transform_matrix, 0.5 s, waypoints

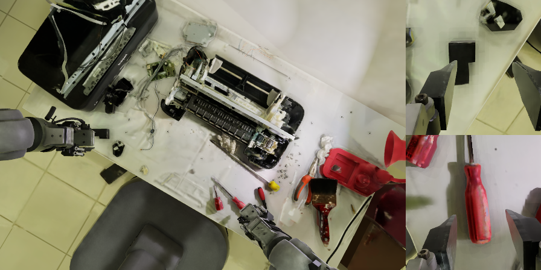R 282 -144 64, 3 21 -98, 99 -14 0, 43. L 189 376 119, 10 -15 -98, -82 -57 0, 45. Camera 360 93 928, 4 3 -100, 58 -81 1
right matrix: 0.139 0.990 0.025 0.282 0.968 -0.141 0.207 -0.144 0.209 -0.004 -0.978 0.064; gripper: 0.043
left matrix: 0.563 -0.820 0.104 0.189 -0.807 -0.573 -0.145 0.376 0.179 -0.002 -0.984 0.119; gripper: 0.045

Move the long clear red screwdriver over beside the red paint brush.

right matrix: 0.141 0.990 0.027 0.281 0.968 -0.143 0.208 -0.140 0.209 -0.003 -0.978 0.040; gripper: 0.044
left matrix: 0.564 -0.819 0.104 0.189 -0.806 -0.574 -0.144 0.376 0.178 -0.003 -0.984 0.119; gripper: 0.046
